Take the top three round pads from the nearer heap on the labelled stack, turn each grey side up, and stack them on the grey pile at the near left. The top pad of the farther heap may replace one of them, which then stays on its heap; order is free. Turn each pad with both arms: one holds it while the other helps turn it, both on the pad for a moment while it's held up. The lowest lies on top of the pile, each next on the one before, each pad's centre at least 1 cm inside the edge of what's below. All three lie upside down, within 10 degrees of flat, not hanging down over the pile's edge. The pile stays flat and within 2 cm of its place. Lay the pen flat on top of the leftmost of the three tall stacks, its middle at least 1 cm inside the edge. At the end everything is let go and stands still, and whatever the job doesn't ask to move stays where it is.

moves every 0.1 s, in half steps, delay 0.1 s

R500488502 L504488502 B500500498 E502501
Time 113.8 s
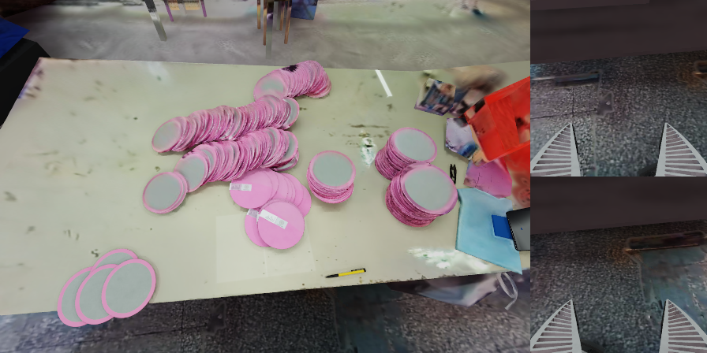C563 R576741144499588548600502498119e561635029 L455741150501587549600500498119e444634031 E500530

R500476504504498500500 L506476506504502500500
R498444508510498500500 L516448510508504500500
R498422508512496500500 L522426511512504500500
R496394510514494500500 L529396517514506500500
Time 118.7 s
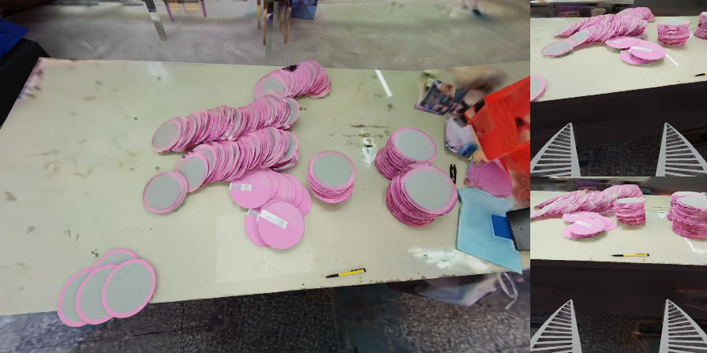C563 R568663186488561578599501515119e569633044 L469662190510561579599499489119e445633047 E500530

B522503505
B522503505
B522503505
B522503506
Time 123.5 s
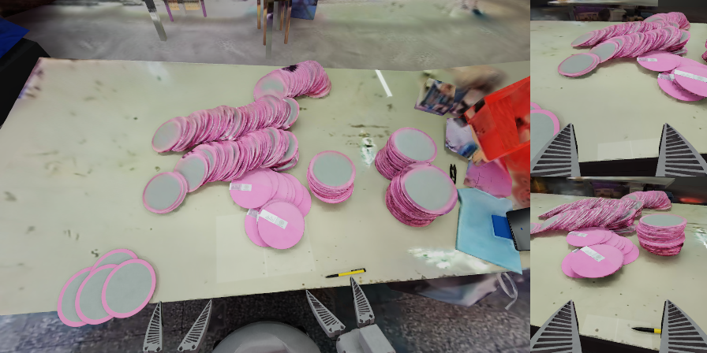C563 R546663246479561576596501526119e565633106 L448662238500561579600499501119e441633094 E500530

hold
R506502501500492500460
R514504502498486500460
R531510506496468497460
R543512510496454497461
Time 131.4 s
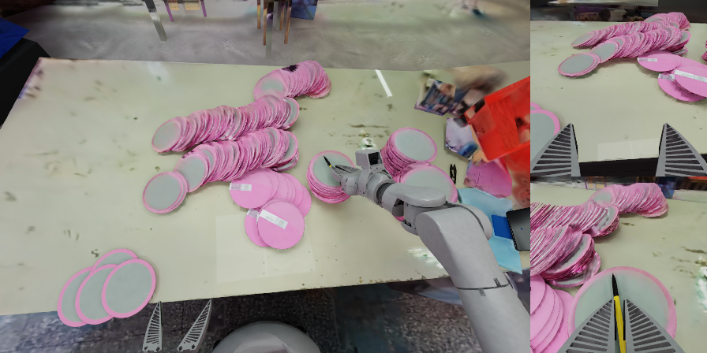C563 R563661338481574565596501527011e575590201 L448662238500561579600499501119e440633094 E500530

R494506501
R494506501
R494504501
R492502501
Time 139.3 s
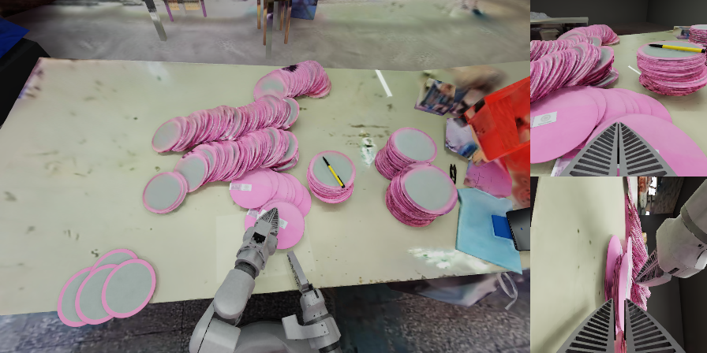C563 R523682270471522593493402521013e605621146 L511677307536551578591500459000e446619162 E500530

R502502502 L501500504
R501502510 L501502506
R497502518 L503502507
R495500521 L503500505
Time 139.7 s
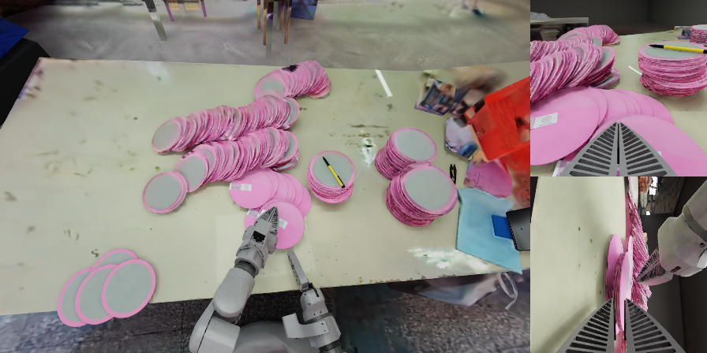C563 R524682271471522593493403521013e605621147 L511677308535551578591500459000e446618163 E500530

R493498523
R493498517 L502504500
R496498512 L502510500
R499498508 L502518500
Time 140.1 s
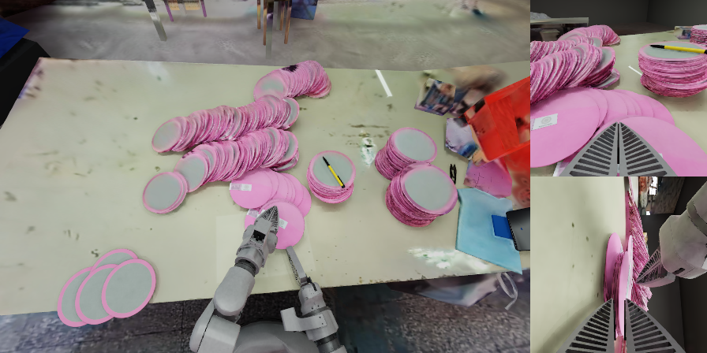C563 R523683274471522593493403521013e603621149 L511677309535551578591500459000e446618164 E500530

R499498506 L504524499
R499496504 L503522496
R499496504 L501516496
R500496502 L499510496
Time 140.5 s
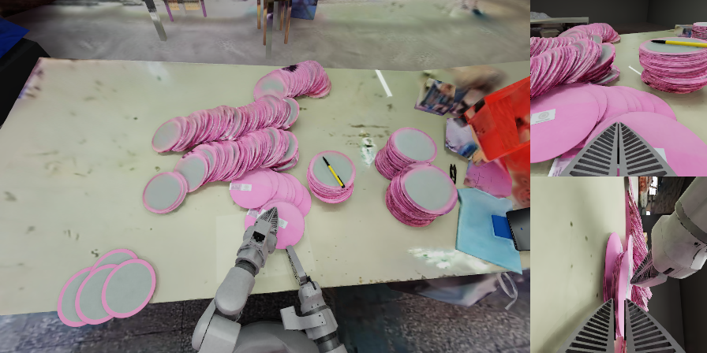C563 R523683275471522593493403521013e603621149 L511680309535551579591500459000e446617164 E500530

R500496502 L501510496
L501510496
L501510496
L501508494
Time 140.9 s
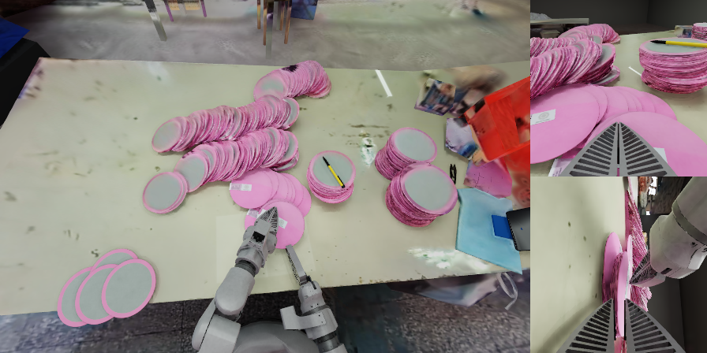C563 R522682275471522593493403521013e603621149 L511680309536550579591500459000e446617164 E500530

L501508494
L501510494
L499510496
L499508496
L499506496
L499506496
L499508496
L499508494
L501508490
L502508486
L500508484
L499508482
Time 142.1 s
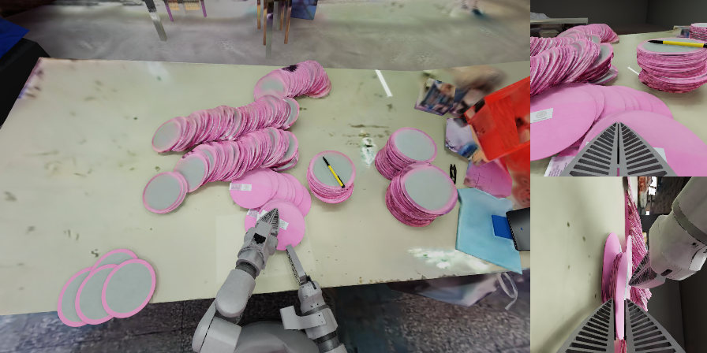C563 R522682275471522593493403521013e603621149 L512680308536550579591499459000e446618163 E500530

L499508482
L499508482
L499508482
L499510482
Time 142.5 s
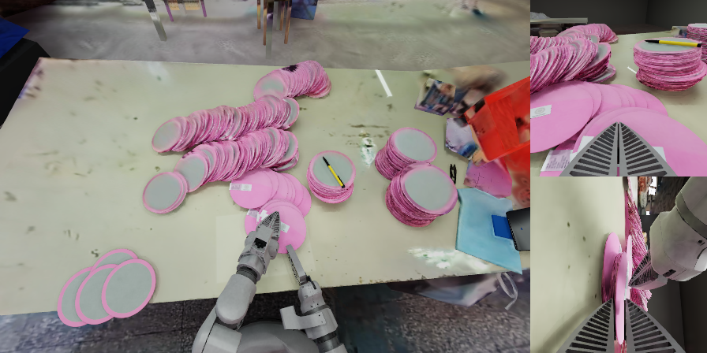C563 R522682275471522593493403521013e603621149 L512680305536550578591499459000e446621160 E500530

L498510484
L496508485
L495510489
L495510493
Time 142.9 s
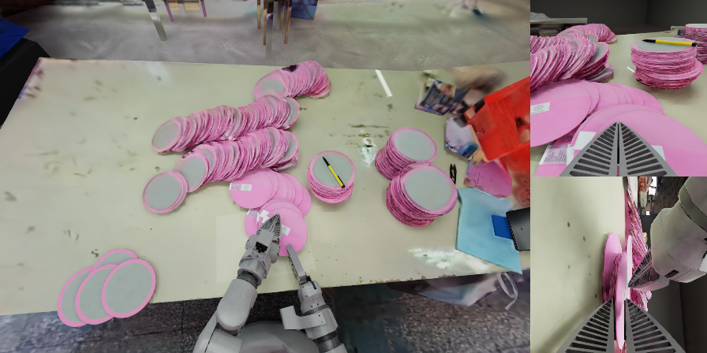C563 R522682275471522593493403521013e603621149 L513680302536550578591499459000e446622158 E500530

L495508495
L495508495
L495510495
L494510497
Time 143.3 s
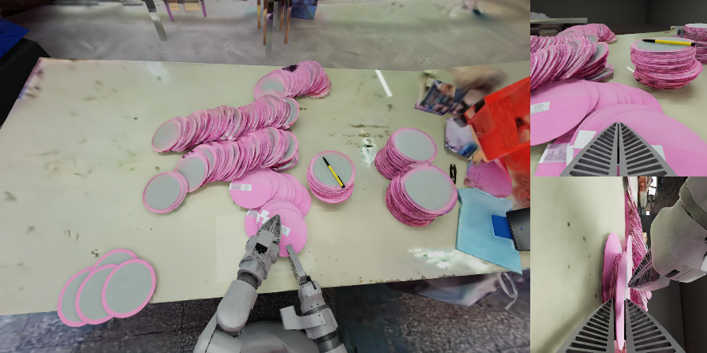C563 R522682275471522593493403521013e603621149 L513680302536550578591499459000e445622157 E500530

L494510497
L494510497
L494508497
L494508497
R500500498 L494508497498500502507
R501500496 L494508497
R501502494 L494494497
R501502492 L494482497
R501502492 L489456492497496495500
R501502492 L483432490497490492500
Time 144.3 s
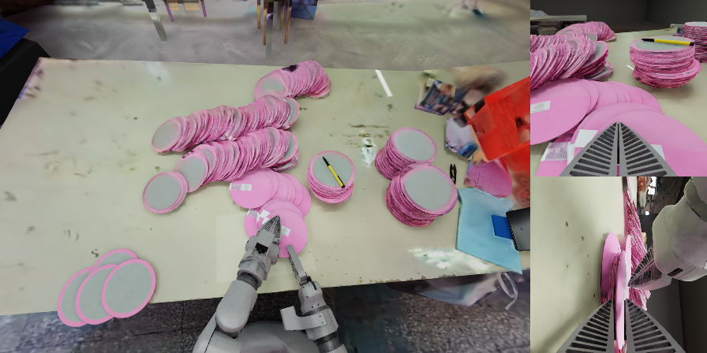C563 R523681275471522593494402521013e603621149 L513678301536552578591498459000e446623156 E500530

R501494494498500498495 L470424469491480479522
R501488496498500498495 L460424454487470466522
R498478498500500500495 L449420432482460455514
R498470500500500500495 L445416419479456447500
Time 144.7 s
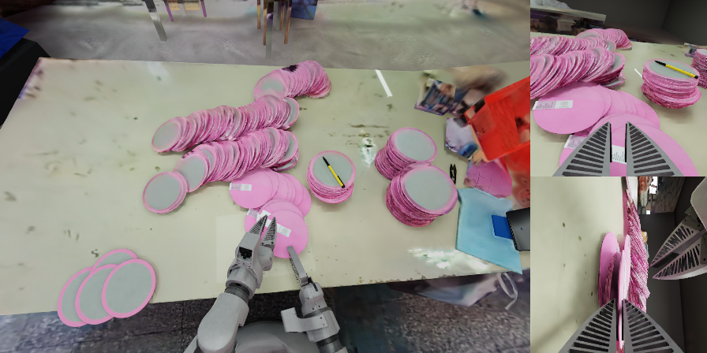C563 R523679274471522593493403521005e605620149 L504663295532551580595480476020e450628147 E500530

R498470500 L442412413480454441500e603520416
R500472500 L443412415480452441500e595506429
R493472503501500504500 L447424430485458451500
R489474505501500510500 L454436443490466460500
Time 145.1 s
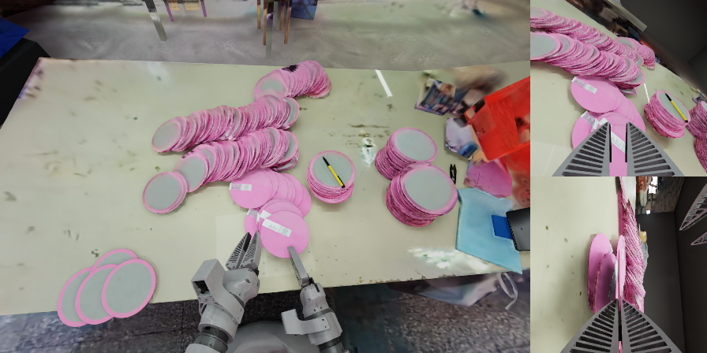C563 R523674274472523593494403522000e606619149 L491647278526552582582443510021e466632133 E500530

R475476505499500522507 L461462464493476475500
R461478503497500534500 L466478481496484485500
R443474502497500546500 L481488493497492493500e482506495
R433472503496500554500 L486494500
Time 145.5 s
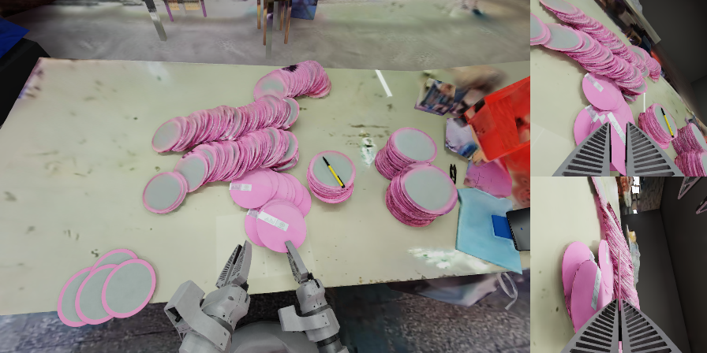C563 R519666277469516594512403520000e605620149 L486640271524552582569431523021e468632128 E500530

R429470502494498558500 L489496505
R429466504494496558500 L493496503e468508497
R433466505494494556500 L493496503e458508498
R437468505495494552500 L488502502
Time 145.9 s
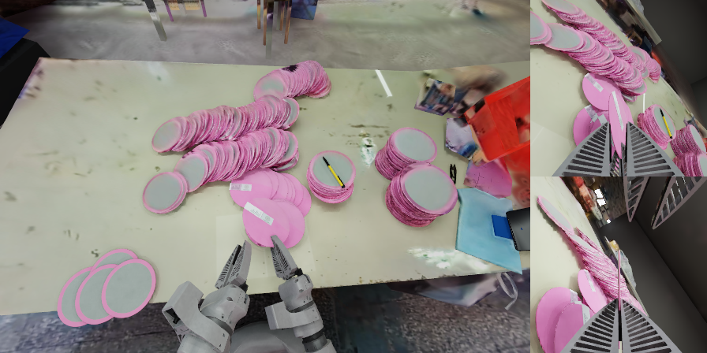C563 R507659280464505593547415523000e598625148 L486639271523552582568431524021e464633128 E500530

R449476503496494540500e457524492
R460482500496496530500e465518491 Le466506499
R473498492495496518500 Le460506498
R485502494497498510500 L496504499
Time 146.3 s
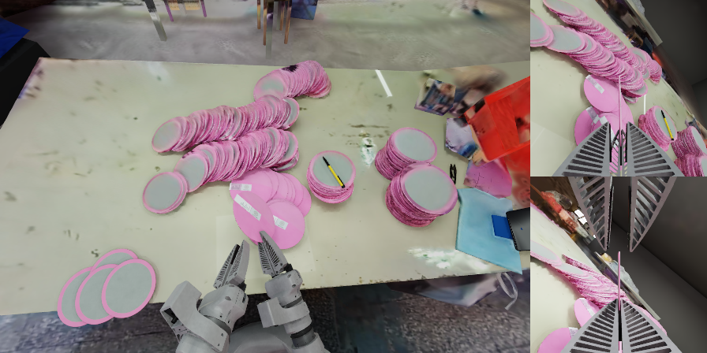C563 R499653281461498592566429526000e591628148 L485639271522552583569431524021e461634128 E500530

R494504497
R495504495 L504500501
R497506495500500502507
R497506495
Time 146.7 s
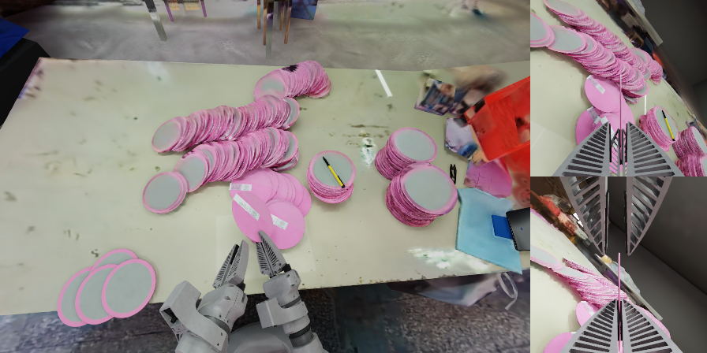C563 R498653281461497592567431526002e590629148 L485640271522552582569431525021e458634128 E500530

R495504495
R496502497
R496502497
hold
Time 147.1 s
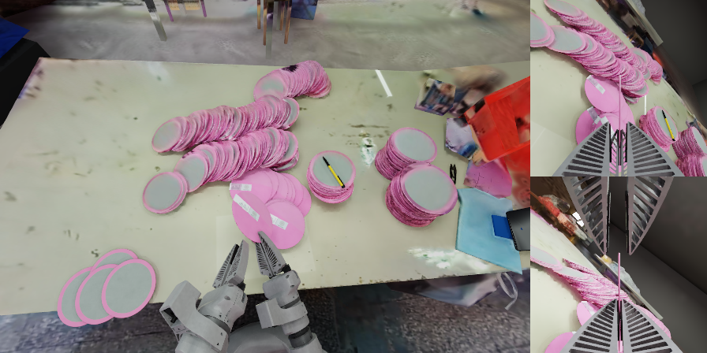C563 R498654281461497592568432527002e590629147 L485640271522552582569431525021e458634128 E500530

hold
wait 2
L501504506
L504508513
L506518529
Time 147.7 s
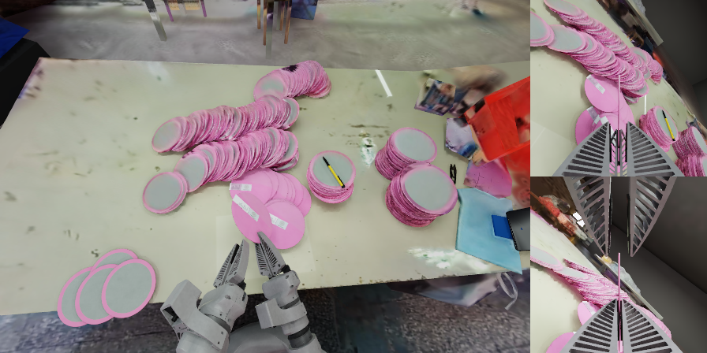C563 R497654281461497592568432527002e590629147 L485640272523552582568431525021e457634129 E500530

L506526543e475496523
L504526543502498500495e470496524
L501522538502498502495
L497516524500498502494
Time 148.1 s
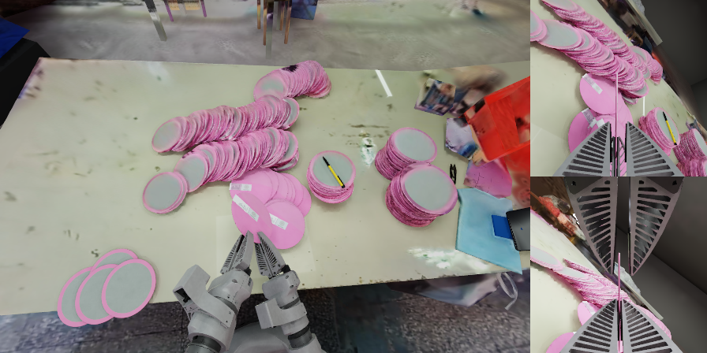C563 R497654281461497592568432527002e590629147 L488644279523551583568431524017e454633132 E500530

L498504512500500502494
L495500505500500500495
L496500501500500500495e490500501
L498502500500500500495e490500499
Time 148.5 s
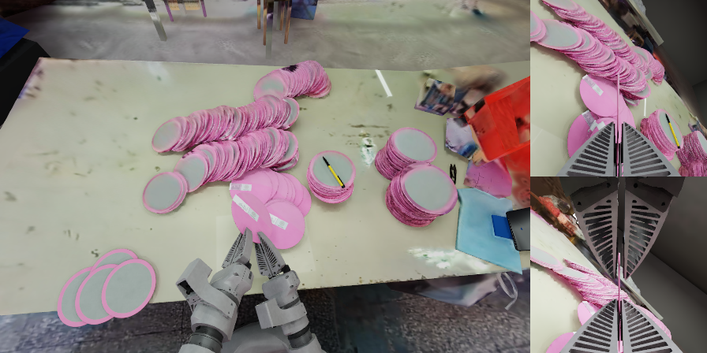C563 R497654281461497592568432527002e590629147 L487646281523552583568431525004e453633134 E500530

hold
hold
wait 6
R500500500500500500514
R500500500500500500510
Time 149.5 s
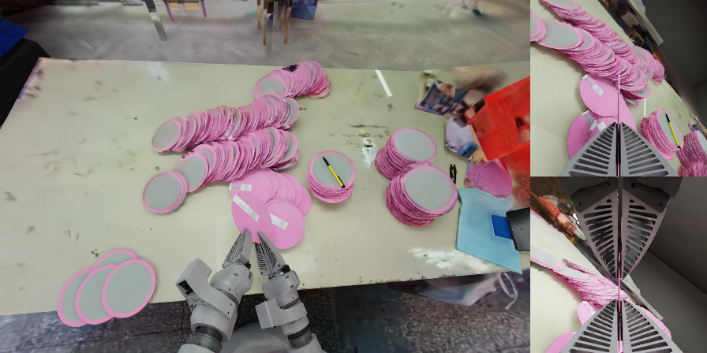C563 R497654281461497592568432526004e590629147 L487646281523552583568431525002e452633134 E500530

R500500500500500500506
hold
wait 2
R503500492
R506500485
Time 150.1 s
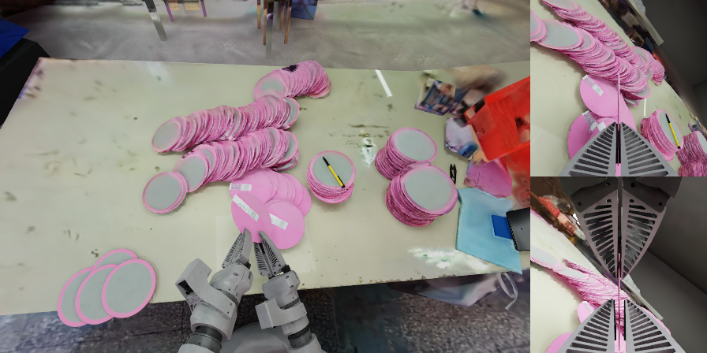C563 R497654280461497592568432527012e590629147 L487646281523552583568431525002e452633134 E500530

R521502469500500498500
R531506456501500494500
R545516452501504480500 L483504492505506511500
R555522455503506468500 L466506483509510521500e448504482
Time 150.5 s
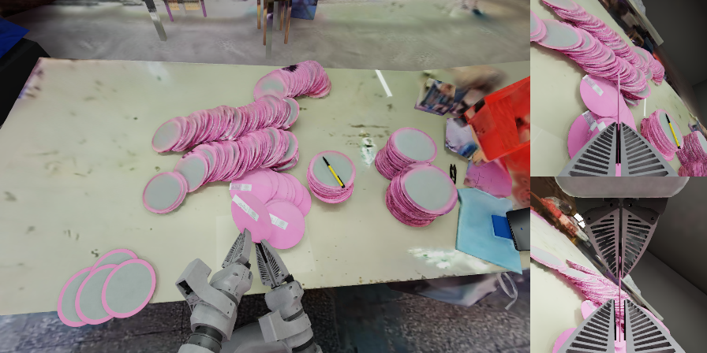C563 R500654273461498592566430527012e595628143 L487646281522551583569431524002e450633134 E500530

R567530467503506450500 L434514466513520538500
R576534480503506434500 L411520457517526551500
R582534490505504426500 L385528445521530566500
R584530494505502424500e550460505 L376534436522534574500
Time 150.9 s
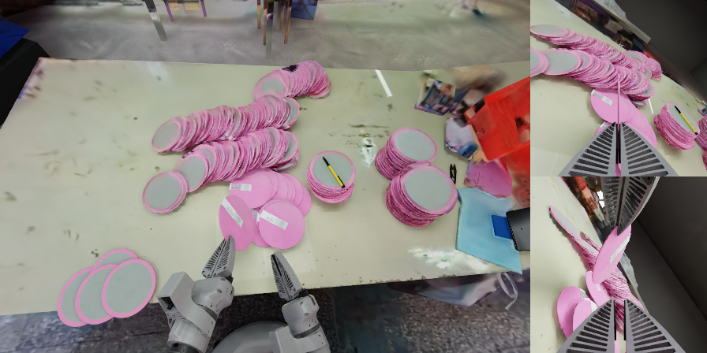C563 R511660266464510593537410524012e605622140 L474646276521547586587451506002e431631126 E500530

R574518503505500436500e539464510 L370536433521534578500
R562514503503500450500 L368532435523532578500
R542504506503500468500 L372530433521530578500e380386408
R529494512502500484500 L379534430519528577500e409382418
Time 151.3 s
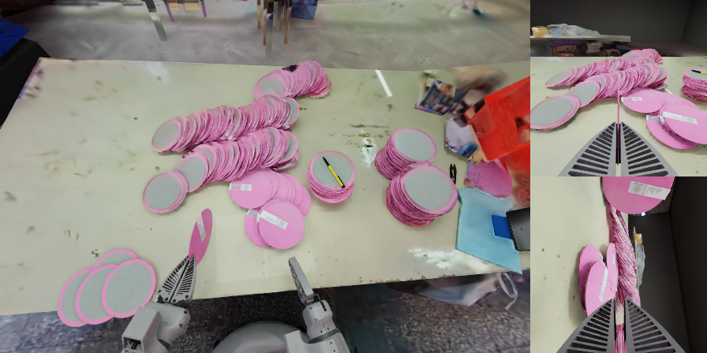C563 R523666264470522593498403523012e612616141 L449650264517542589598503480002e401615110 E500530

R513492510503500494500 L385536429517528577500
R507492507 L385540427515528577500
R505494507 L385542427515528579500
R505494507 L387546425513526579500
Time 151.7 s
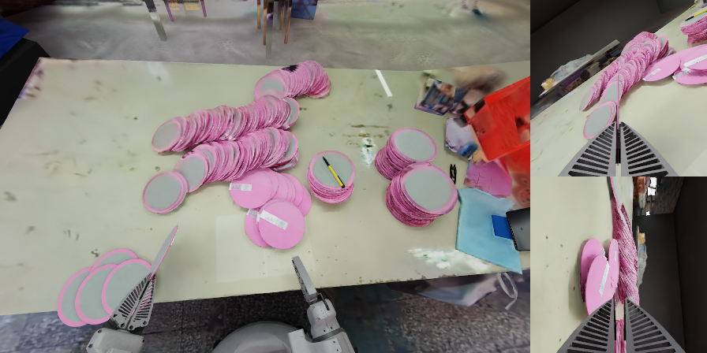C563 R525665264471523593494403522012e613615142 L424653253511535593576558469002e387594097 E500530

R505494507 L387554427513522577500e485442478
R503496505 L387560427513520577500e494466485
R503498505 L392566438510516568500
L402568448509514562500
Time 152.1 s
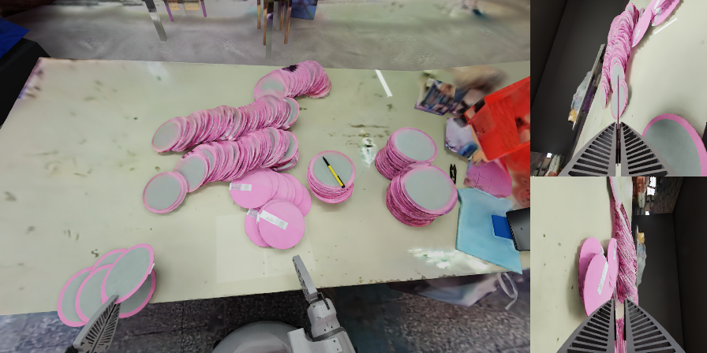C563 R525665265471523593493403522012e613615142 L402662240508529595528591470002e384582093 E500530

L428562466508508544500
L448550484506504529500e509536509
L472530500506502515500
L487520506
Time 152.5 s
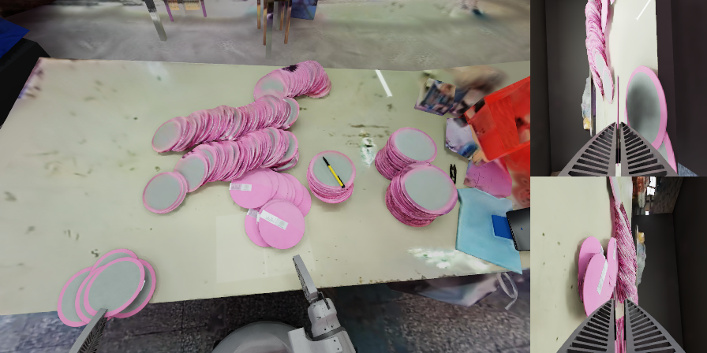C563 R526665265471522593493403521012e613615142 L390676232506528596499596472002e384585096 E500530

L497508508
L497500508
L499498504
L500498502
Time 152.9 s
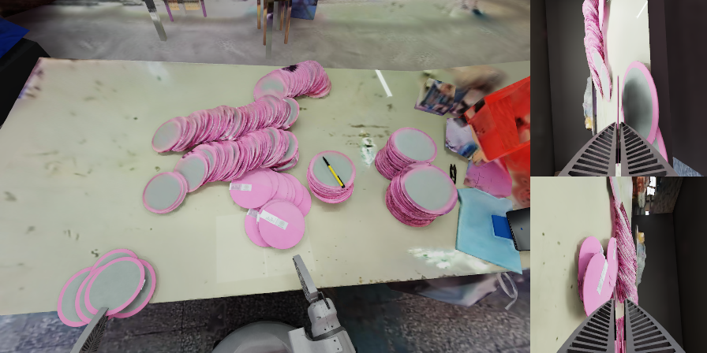C563 R526665265471522593493403521012e613615142 L388678232505527596498596473002e385589096 E500530

hold
hold
L502496502
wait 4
L500502502498500500500
L500506502494500499500
L498518500488500500508
L496524497484498502508
L494526499484498502515
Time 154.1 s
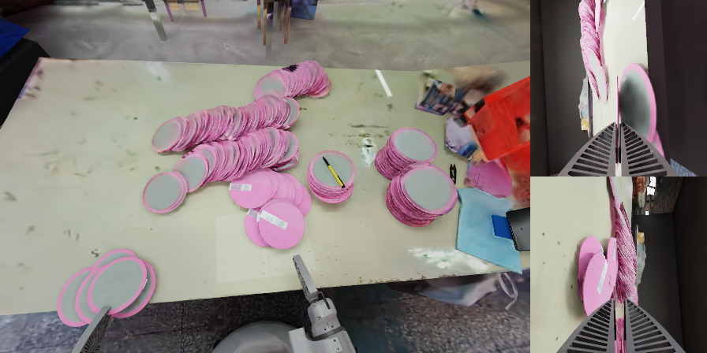C563 R526665265471522593493403521012e613615142 L389680233506531595498595469005e385587097 E500530

L494528497484498502511
L493520491484498502506
L492510485486498500500
L494512469484500500500e497474479
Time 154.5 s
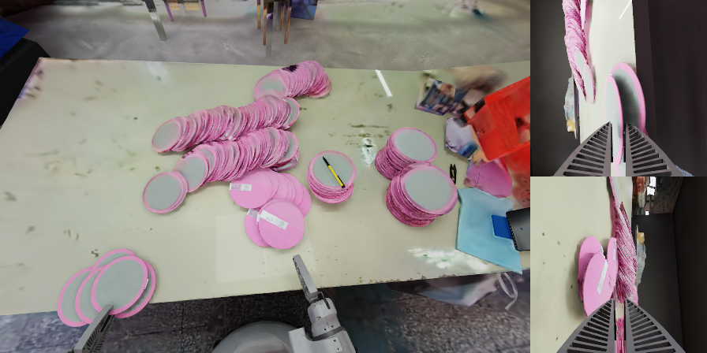C563 R526665265471522593493403521012e613615142 L389683232505541591497591459016e383584097 E500530

L494512457482500501500e498472469
L503514450482500499500
L505516450484500500500
L501500464488500500500
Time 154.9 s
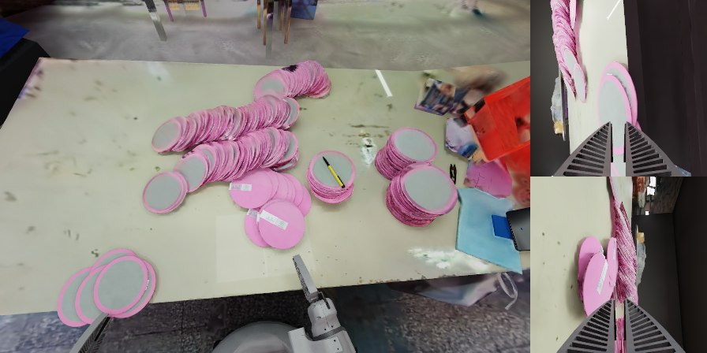C563 R526665265471522593493403521012e613615142 L388683227505550587496587451016e383578093 E500530

L499484476492498499500
L511466492495496495500e507488463
L520456501495496493500e508492461
L543456522498494486500
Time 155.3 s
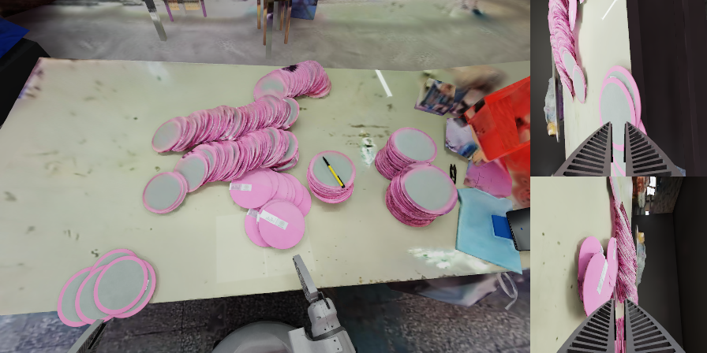C563 R526665265471522593493403521012e613615142 L390676225505553585497585447016e383574089 E500530

L563466537497492477500
R500510500 L586476563498488471495
R502518500 L600486577498488469495
R498536502 L604482590498488469495
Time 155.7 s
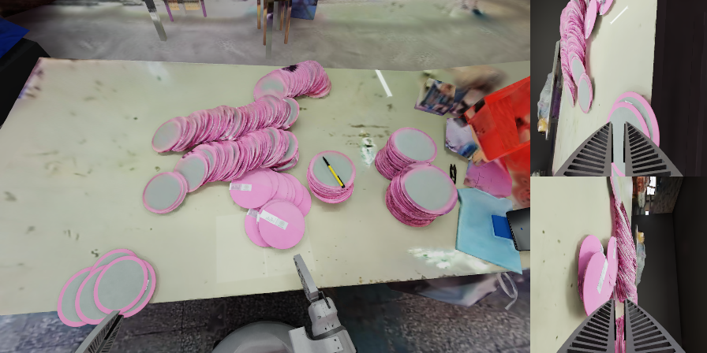C563 R526665266471522593493402521012e613615142 L405673232509554583515582445013e383577090 E500530

R496552499 L601476597498488469495e505570563
R496568497 L601472601501486468495e518588561
R496574497 L602468605503484466495
R493566503 L602470604501486466500
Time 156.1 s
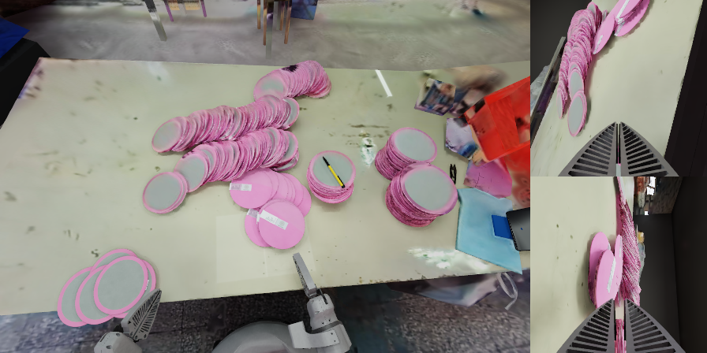C563 R527674268471521593493402520012e610618142 L427674247515555582537574444001e385591103 E500530

R493554507 L605472602499486465500
R488534514 L606478596495486465500
R487518520 L608484592493486465500
R488508514 L610486591493486465507
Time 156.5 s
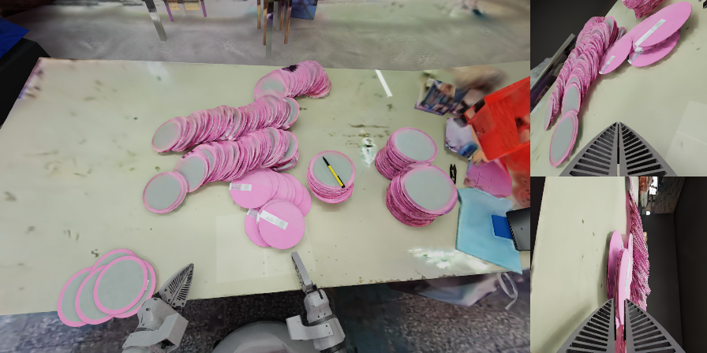C563 R526682270471522593492402521012e606621143 L449671264520553582558561446000e395609117 E500530

R491506509 L615490589493486463500
R492506503 L617492585491488462500
R494506499 L617494583491488464500
R494506497 L617494583491488464500
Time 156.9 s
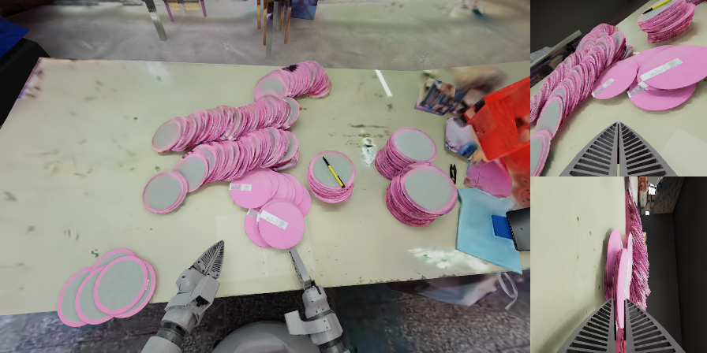C563 R526682272471522593493402520012e604622144 L470670281525552581575542449000e410620134 E500530

R495506495 L622496582489488464500
R495506495 L624498580487490466500
R495506495 L626496579487490466500
R496506497 L617502571488490468500
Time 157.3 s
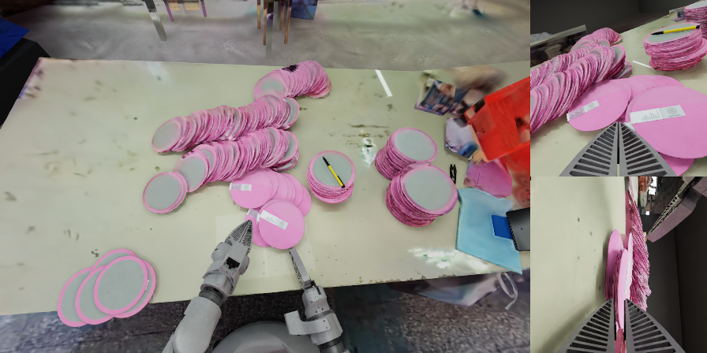C563 R525683272471522593493402521012e604622144 L492671297530552580587520454000e429623150 E500530

R498504498 L607504568490492468500
L582516550493494477500
L560524535496496485500
L534524517497498492500
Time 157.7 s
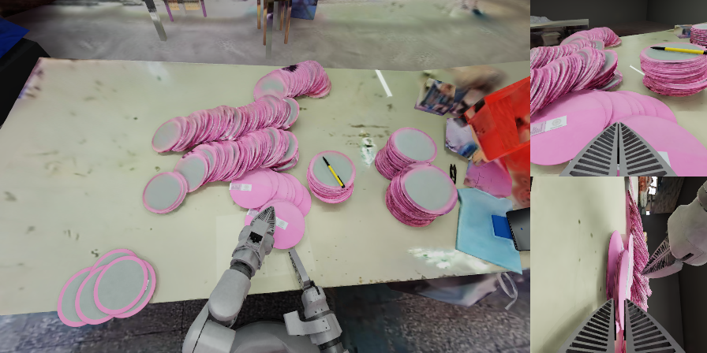C563 R525683272471522593493402521012e604622144 L509674308534551579591502459000e443618163 E500530

L515518506
L506508503
L504504501
hold
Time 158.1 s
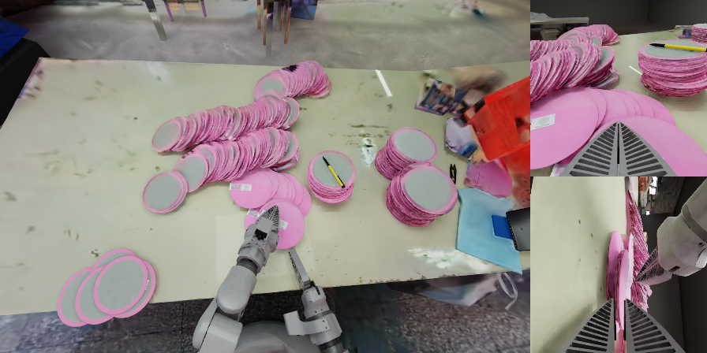C563 R525683272471522593493402521012e604622144 L512678310535551578591500459000e446617165 E500530

hold
hold
hold
hold
hold
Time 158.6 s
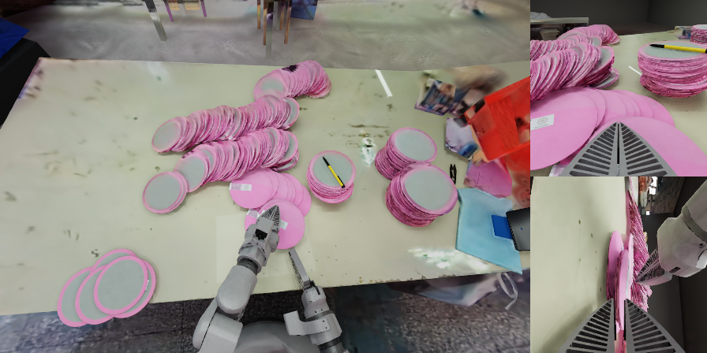C563 R525683272471522593493403521012e604622144 L512678310535551578591500459000e446616165 E500530

R498502500
R498502502
R499502508
R496500514
R495498520
R493494521
